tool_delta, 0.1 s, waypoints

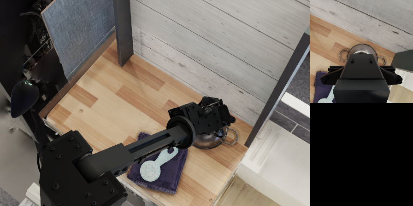R 102 782 350, 9 89 44, 98 -1 -18, 13. Camera 862, 0 90 43, 100 0 0

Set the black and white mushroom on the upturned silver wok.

R496505510499501502487
